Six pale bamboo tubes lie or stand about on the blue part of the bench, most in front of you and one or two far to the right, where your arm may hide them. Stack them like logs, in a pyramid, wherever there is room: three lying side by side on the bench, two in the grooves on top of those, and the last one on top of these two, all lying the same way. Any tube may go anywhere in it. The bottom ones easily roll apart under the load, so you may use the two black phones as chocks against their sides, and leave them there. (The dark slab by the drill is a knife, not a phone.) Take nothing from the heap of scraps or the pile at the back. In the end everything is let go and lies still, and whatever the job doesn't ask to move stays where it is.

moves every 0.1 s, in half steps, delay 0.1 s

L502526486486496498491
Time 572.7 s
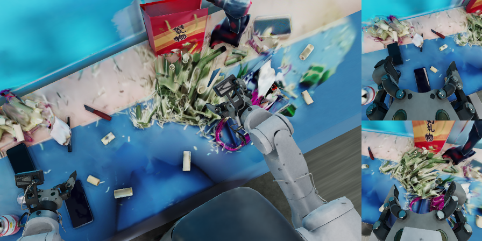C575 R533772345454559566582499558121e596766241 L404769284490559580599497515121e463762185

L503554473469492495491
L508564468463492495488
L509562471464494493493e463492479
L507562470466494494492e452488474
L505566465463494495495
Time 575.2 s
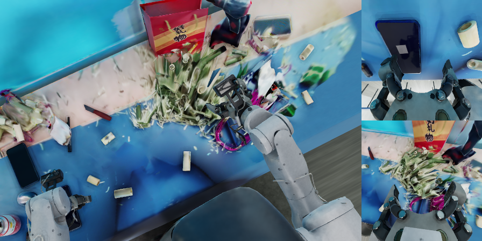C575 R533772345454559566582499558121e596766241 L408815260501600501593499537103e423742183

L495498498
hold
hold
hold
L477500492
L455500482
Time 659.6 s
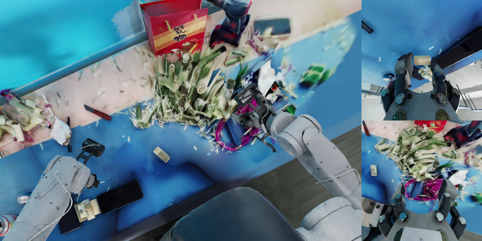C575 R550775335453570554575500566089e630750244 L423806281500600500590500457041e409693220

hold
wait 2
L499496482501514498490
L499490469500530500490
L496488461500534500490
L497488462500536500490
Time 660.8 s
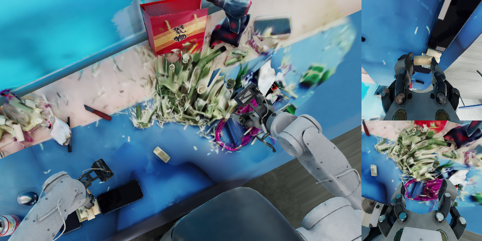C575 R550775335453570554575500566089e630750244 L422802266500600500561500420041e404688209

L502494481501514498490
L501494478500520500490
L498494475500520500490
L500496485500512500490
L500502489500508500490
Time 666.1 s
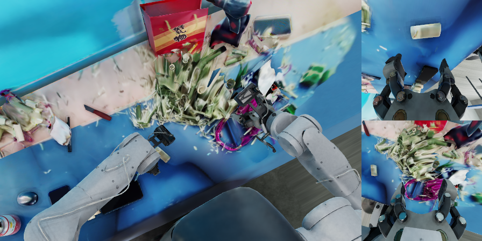C575 R550775335453570554575500566089e630750244 L472808294500600500569500428088e426707241

L541506525501494498500e530526516
L523504512e516520507
L519506511
L518506513500496500500
L521504512
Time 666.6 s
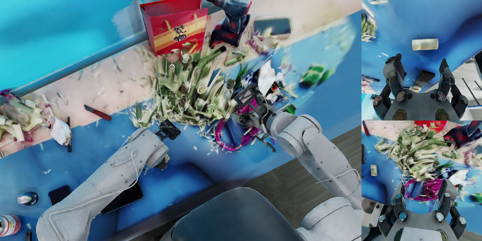C575 R550775335453570554575500566089e630750244 L478809298500600500572500431088e431710244

L518502508
L514502508500498500500
L514502508
L514504508500496500500
L514504508
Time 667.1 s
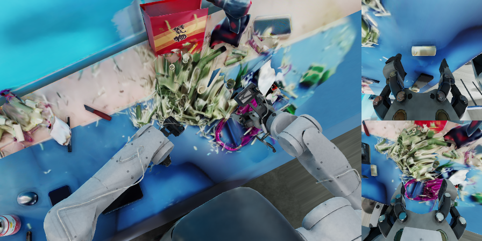C575 R550775335453570554575500566089e630750244 L482810301500600500574500432088e435711246

L509502504
L506500501
hold
hold
hold
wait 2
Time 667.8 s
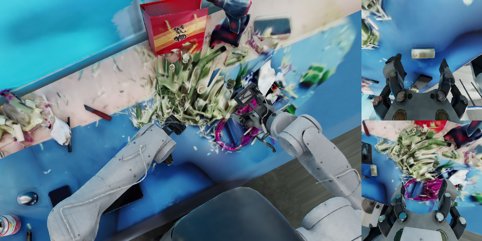C575 R550775335453570554575500566089e630750244 L483810301500600500574500433088e436712247

L504520500
L507540499
L506540496
L502528496
L497512501500500500463
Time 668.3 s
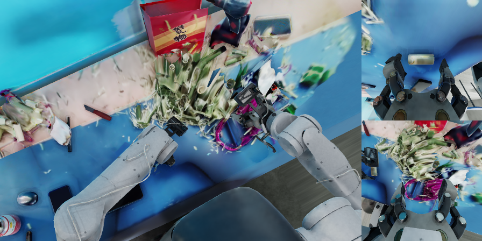C575 R550775335453570554575500566089e630750244 L484816301501600500575500433088e439715247

L498506499500500500463
L497502501500502500474
L500502500500502500487
L500502500500500500487
L498502499500500500487
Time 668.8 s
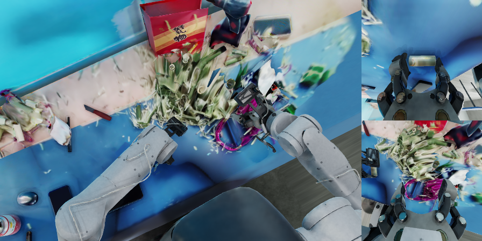C575 R550775335453570554575500566089e630750244 L484817301501600500574499433065e439715247

L498482499
L498462499
L498448504
L498446505
L497466503
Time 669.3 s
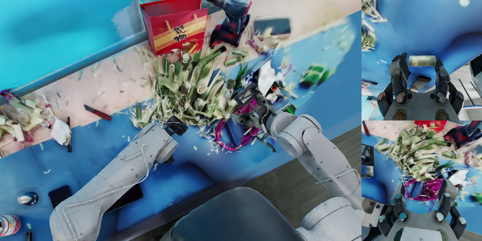C575 R550775335453570554575500566089e630750244 L485810301501600499574499433065e437712247

L497488503
hold
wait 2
L472496483500504500490
L449492467500510500490
L432490461501512503490
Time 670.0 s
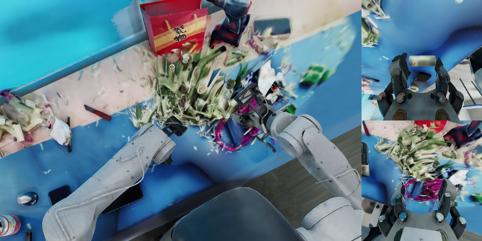C575 R550775335453570554575500566089e630750244 L482806299501600500573499431065e433710245

L436490461501512503490
L439490460500512500490
L436490461500512500490
L436490461502510501490e452492446
L437490459502510501490e453494444
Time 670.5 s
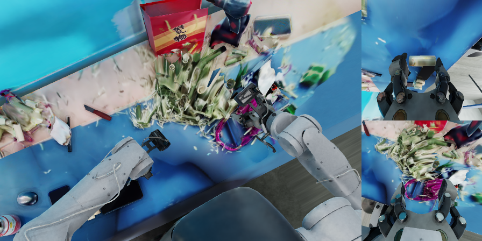C575 R550775335453570554575500566089e630750244 L466804289500600500565500424065e420705235

L440490458500510500490
L439490460500512500490
L438490462500512500490
L437490459500510500490
L437490459500510500490e469492436
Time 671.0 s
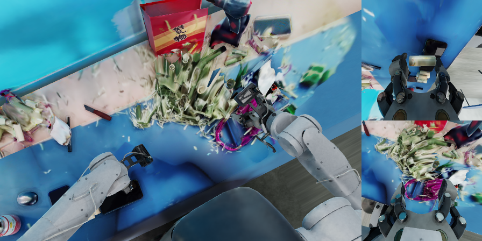C575 R550775335453570554575500566089e630750244 L451802278501600500556499417065e410701221

L437490459500512500490e472496435
L439490460500510500490
L441490461502510501490
L439490460502510501490
L441490461500510500490
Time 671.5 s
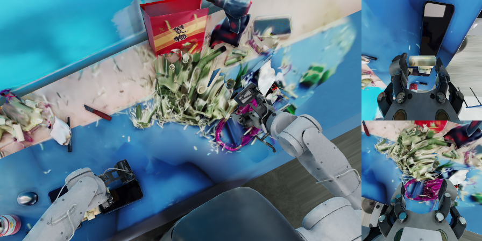C575 R550775335453570554575500566089e630750244 L436800268501600500547500412065e404699206

L462494477
L467494481500504500490
L469494477500508500490
L462494477501506503490
L476496485
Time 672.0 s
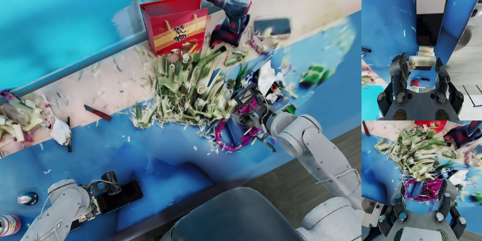C575 R550775335453570554575500566089e630750244 L426798261500600500542500409065e402696197

L482502487500504500490
L484508491
L484510491
L487510490
L489508491500502500490
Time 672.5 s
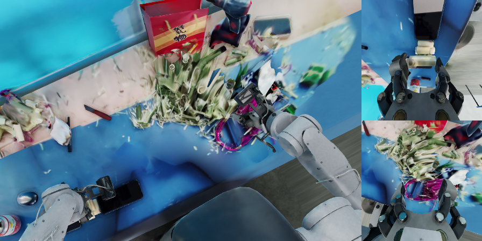C575 R550775335453570554575500566089e630750244 L422799259500600500539500408065e402696193

L489508491
L489508491500502500490
L491506491
L495504496
hold
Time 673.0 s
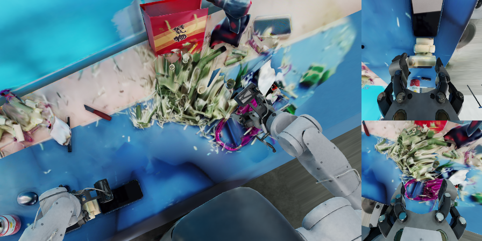C575 R550775335453570554575500566089e630750244 L420801257500600500538500408065e402696192

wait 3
L500512500
L502522501500502500490
L503524499
L501518498
L500508500498500499514
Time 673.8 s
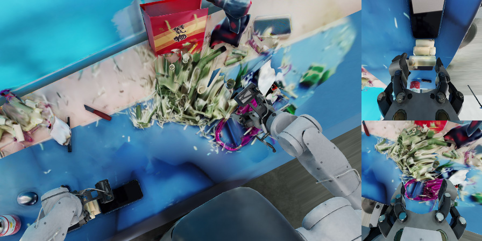C575 R550775335453570554575500566089e630750244 L420804257500600500537500407065e402697193

L500502500500500500511
L502500501500500500508
hold
hold
hold
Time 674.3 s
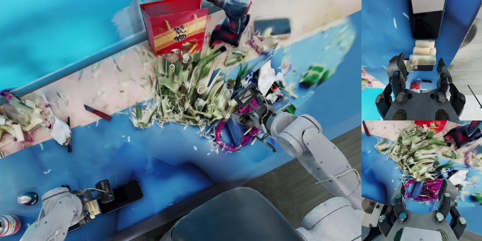C575 R550775335453570554575500566089e630750244 L420805257500600500537500407075e402697193

L500474500
L500448500
L488434503503500497500
L478436501505500493500
L461448494508498488500
L451458491510498483500
